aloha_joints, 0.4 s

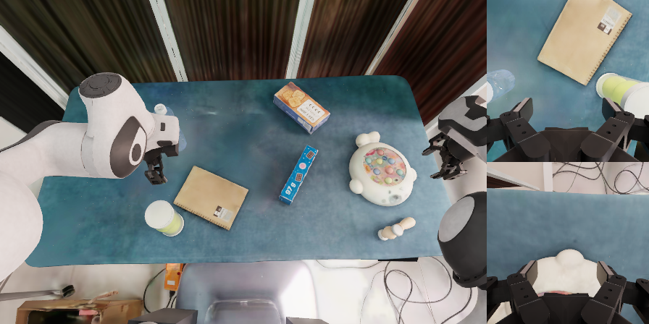R joints -23 38 -11 -94 15 127 -3, 575 -588 87, -1 12 -99, -99 -12 0, 72. L joints -5 -5 3 -139 -2 133 35, 474 232 203, -2 -3 -100, -99 -16 2, 85. Camera 199 -22 869, 41 4 -91, 7 -100 -2
[-0.092, -0.081, 0.054, -2.422, -0.030, 2.329, 0.615, 1.00, -0.399, 0.671, -0.193, -1.648, 0.270, 2.216, -0.052, 0.84]

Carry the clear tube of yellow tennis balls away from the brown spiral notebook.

[-0.080, -0.202, 0.035, -2.548, 0.006, 2.342, 0.208, 1.00, -0.399, 0.670, -0.193, -1.648, 0.270, 2.216, -0.052, 0.84]
